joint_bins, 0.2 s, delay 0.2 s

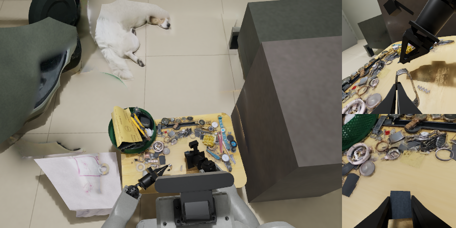R joints 11 -16 23 99 -24 -36 -4, 485 -56 65, 64 37 -68, 33 -92 -19, 28. L joints -15 28 -24 -90 0 -30 24, 415 68 99, 55 -83 -7, -80 -51 -31, 2. Camera 6 55 1504, 45 -2 -89, -8 -100 -1

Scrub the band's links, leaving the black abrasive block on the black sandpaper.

129 117 132 132 124 139 151 0 128 128 128 128 128 128 128 0
